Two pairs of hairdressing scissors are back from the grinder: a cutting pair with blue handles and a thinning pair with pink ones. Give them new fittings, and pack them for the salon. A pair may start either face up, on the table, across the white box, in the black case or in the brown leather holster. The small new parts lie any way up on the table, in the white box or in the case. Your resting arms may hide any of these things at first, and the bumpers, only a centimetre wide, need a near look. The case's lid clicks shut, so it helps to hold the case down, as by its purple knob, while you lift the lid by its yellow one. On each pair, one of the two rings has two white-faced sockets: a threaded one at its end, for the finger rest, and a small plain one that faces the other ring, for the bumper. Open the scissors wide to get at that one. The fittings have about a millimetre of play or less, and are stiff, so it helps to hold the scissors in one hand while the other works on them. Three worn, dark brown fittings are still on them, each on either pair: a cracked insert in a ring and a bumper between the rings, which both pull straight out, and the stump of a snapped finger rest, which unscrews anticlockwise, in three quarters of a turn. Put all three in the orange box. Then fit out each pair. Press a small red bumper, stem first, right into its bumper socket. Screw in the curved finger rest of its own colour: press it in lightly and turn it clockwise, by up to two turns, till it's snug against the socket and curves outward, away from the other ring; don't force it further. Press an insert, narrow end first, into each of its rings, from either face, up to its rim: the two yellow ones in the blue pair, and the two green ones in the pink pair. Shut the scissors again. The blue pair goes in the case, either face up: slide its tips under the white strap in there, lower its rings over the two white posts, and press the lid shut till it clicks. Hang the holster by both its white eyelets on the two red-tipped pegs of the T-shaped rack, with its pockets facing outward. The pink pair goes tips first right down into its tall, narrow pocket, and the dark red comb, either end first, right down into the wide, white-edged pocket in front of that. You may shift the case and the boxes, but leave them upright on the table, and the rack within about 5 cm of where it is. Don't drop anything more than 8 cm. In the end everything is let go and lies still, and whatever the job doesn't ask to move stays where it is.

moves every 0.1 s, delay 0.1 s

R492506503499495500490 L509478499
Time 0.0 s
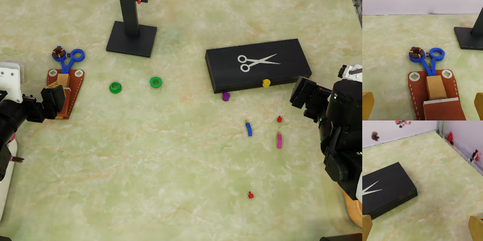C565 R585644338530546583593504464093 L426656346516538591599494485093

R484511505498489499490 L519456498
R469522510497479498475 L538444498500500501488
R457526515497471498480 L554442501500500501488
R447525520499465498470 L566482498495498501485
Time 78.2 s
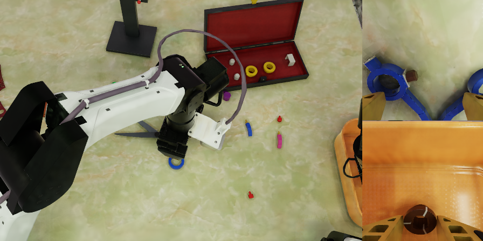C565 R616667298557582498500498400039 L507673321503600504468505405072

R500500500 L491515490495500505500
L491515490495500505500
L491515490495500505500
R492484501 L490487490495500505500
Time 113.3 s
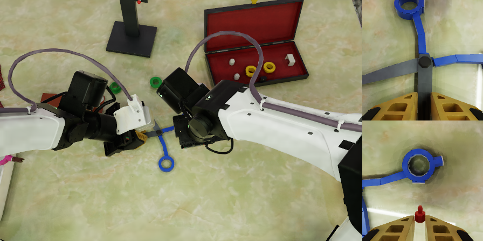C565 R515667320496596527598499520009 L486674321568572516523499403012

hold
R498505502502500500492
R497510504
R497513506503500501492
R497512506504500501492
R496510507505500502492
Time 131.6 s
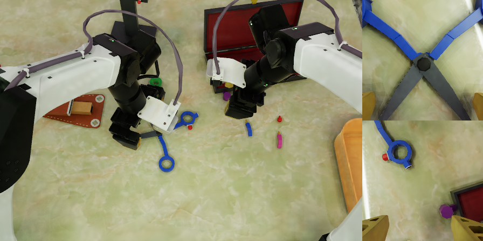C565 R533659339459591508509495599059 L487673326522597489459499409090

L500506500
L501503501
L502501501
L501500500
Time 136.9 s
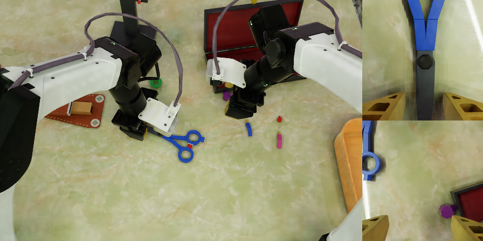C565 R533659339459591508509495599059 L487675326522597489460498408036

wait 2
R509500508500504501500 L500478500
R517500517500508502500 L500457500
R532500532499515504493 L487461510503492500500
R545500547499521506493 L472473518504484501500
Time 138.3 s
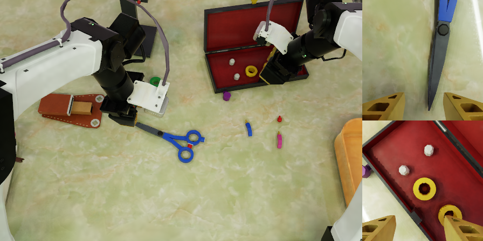C565 R558661362460589522547499588046 L481665332523597495473501404036

R497492507501501504500
R498492507502501504500
R498494506501501504500 L500502500
R499497503
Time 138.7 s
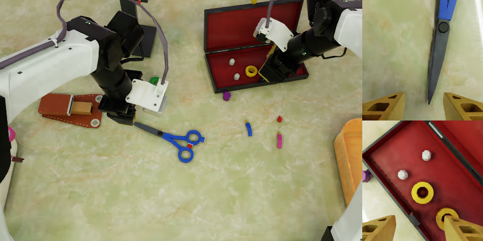C565 R557660363457587523547500588046 L480665332522597496474502403036

R500498502
hold
hold
R502501500
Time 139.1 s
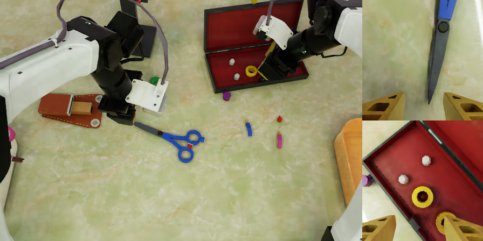C565 R557659364456587523547500588046 L480665332522597496474502403036

hold
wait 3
R497504502497500493500
R494508503493500487500
R493514504490500481500
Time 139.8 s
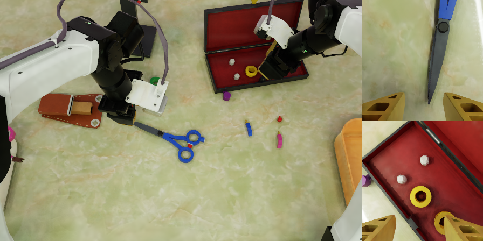C565 R557659366457587523548500588046 L480665332522597496474502403036

R491520499487500477500
R495523494489500480500
R502523491491501485500
R508519490494502489500
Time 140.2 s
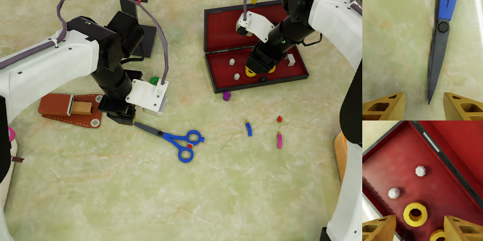C565 R551664368470594515546500589046 L480665332522597496474502403036

R507515494496502492500
R505513496497501493500
R503514496498500494500
R502515497498500494500
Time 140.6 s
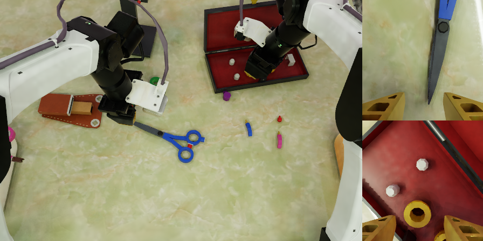C565 R553667368473595513548501588046 L480665332522597496474502403036

R501514498499500494500
R501513497499500495500
R501510497500499495500
R501508497500499495500
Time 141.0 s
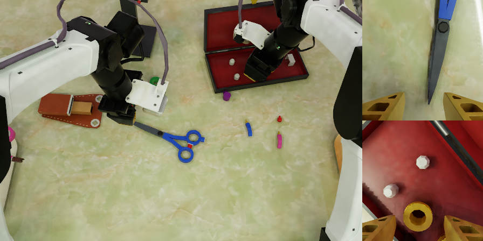C565 R553668367473596512548503588046 L480665332522597496474502403036

R501508497500499495500
R501508497500499495500
R501508498500499495500
R501507498500499496500
R501505499501500497500
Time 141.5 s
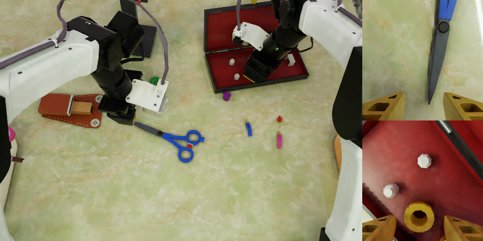C565 R552670367476596511547501588046 L480665332522597496474502403036

R502504500
hold
R500497502
R499497502
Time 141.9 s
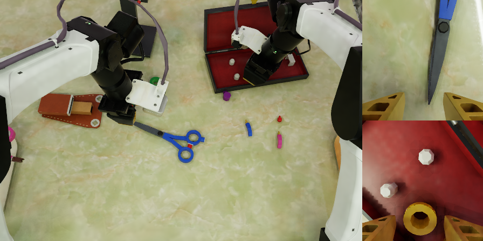C565 R553671366478597511548500588046 L480665332522597496474502403036

R499497501
R499497500
R499497500
R499497500
R499497500
R499497500
R500498500
R498496501
R496494502
R496494502
R497495502
R498495502
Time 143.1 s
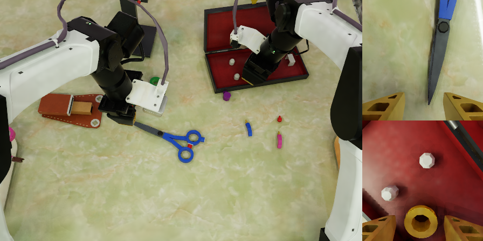C565 R552671366478597512548500588046 L480665332522597496474502403036

R500494502
R500495503
R500495503
R499494503
R500496502
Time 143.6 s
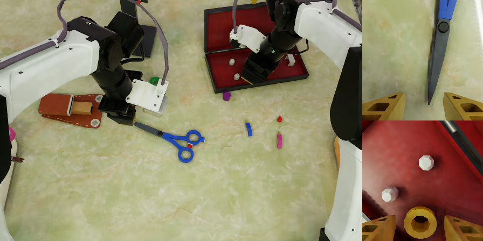C565 R552671367478597513548499588046 L480665332522597496474502403036

hold
R500500498
R500500498
R500500498
R500500498
R500500498
R500500498
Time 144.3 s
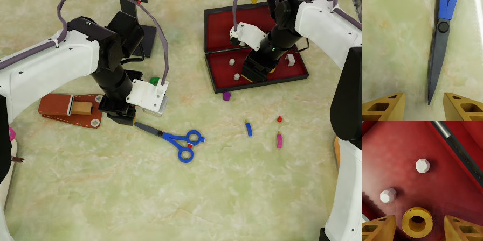C565 R552670368478597513548499588046 L480665332522597496474502403036

hold
hold
hold
hold
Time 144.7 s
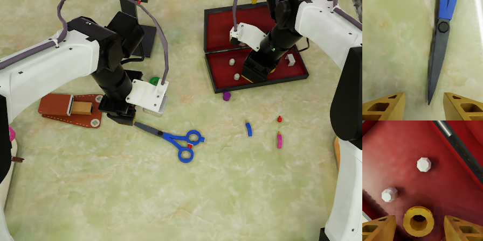C565 R552670367478597513548499588046 L480665332522597496474502403036

hold
R500502499
R500503498
R500504497
R501504498
R501504498
R500504498
R501503498
R500504498
R500503498
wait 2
R500497503
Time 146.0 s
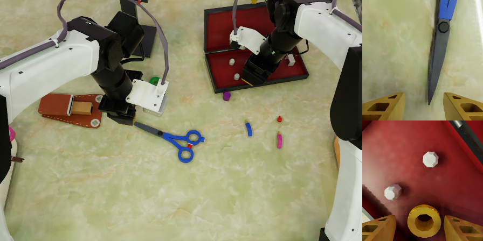C565 R552671366478597510548501588046 L480665332522597496474502403036

R500497503
R500497503
R500497502
R500496502
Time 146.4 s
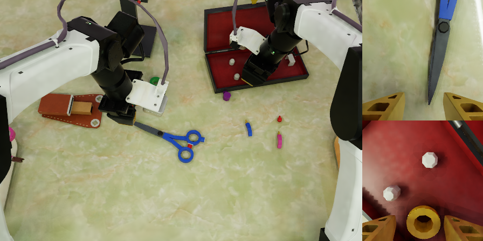C565 R552672366478597511548501588046 L480665332522597496474502403036

R500497502
R500497501
R500497501
R500497501500500500460
R500498500500500500460
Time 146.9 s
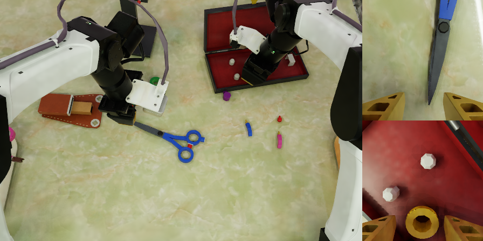C565 R552671366478597512548500588038 L480665332522597496474502403036

R500499500500500500471
R500499500500500500471
R500499500500500500471
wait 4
R505474498 L487487508502493500500
R509448496 L474474516504485501500
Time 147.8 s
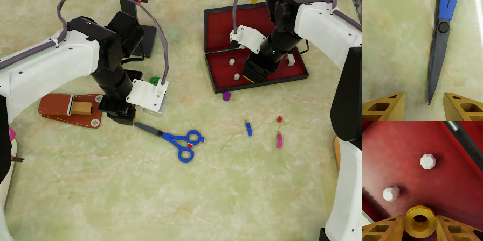C565 R552671366478597512548500588030 L480665332522597496474502403036

R502451490500495500490 L463461523506478501500
R496467482499491500490 L453450527508474502500
R480485459495479500490 L462456518507480502500
R466494443492470499490 L475468506505488503500
